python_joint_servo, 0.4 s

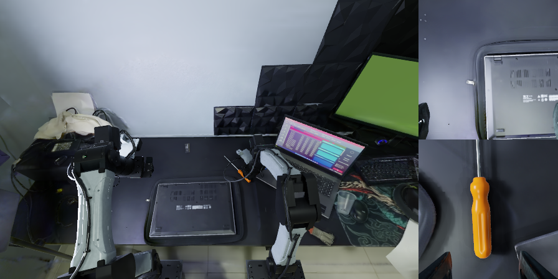R joints 5 108 79 -48 -6 -30, 394 -178 68, 21 13 -97, 58 -82 2, 53. L joints 13 78 97 -83 7 11, 278 270 299, 46 -3 -89, -1 -100 2, 98. Camera -72 -9 852, 66 3 -75, 1 -100 -3
right.servo_j([0.084, 1.882, 1.371, -0.838, -0.109, -0.520])
right.gripper.move(0.053)
left.servo_j([0.218, 1.355, 1.695, -1.454, 0.124, 0.196])
left.gripper.move(0.098)

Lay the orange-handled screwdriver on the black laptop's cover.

right.servo_j([0.095, 1.902, 1.380, -0.837, -0.129, -0.530])
right.gripper.move(0.052)
